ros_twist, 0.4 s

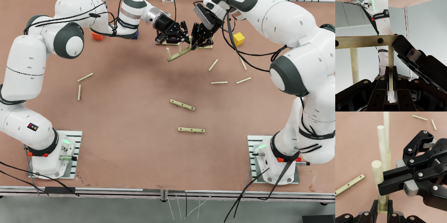R 427 -119 243, -30 54 -79, 87 49 0, 17. L 422 -95 288, -64 -76 3, 76 -63 14, 8. Camera -315 0 1169, 40 -1 -91, 2 -100 2

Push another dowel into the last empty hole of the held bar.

right_twist: {linear: {x: 0.000, y: 0.000, z: 0.000}, angular: {x: 0.00, y: 0.00, z: 0.00}}
right_gripper: {position: 0.000}
left_twist: {linear: {x: 0.000, y: 0.000, z: -0.001}, angular: {x: -0.01, y: 0.01, z: 0.01}}
left_gripper: {position: 0.000}
